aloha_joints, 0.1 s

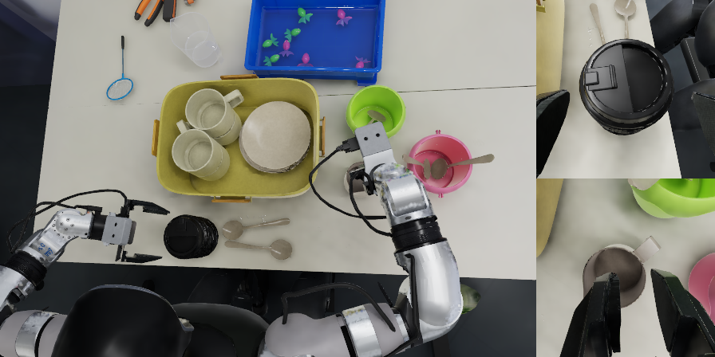R joints -51 -80 38 3 83 64 2, 294 -258 117, 36 15 -92, 31 -95 -3, 27. L joints -19 94 -44 -11 -42 -25 -57, 159 158 136, -10 -77 -62, -99 12 1, 83. Camera 149 -200 874, 16 18 -97, 1 -98 -18
[-0.339, 1.642, -0.772, -0.186, -0.736, -0.435, -1.002, 1.00, -0.885, -1.395, 0.669, 0.051, 1.444, 1.113, 0.027, 0.33]

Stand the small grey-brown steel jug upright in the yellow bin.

[-0.339, 1.642, -0.772, -0.186, -0.736, -0.435, -1.002, 1.00, -0.860, -1.391, 0.682, 0.081, 1.426, 1.097, 0.019, 0.34]
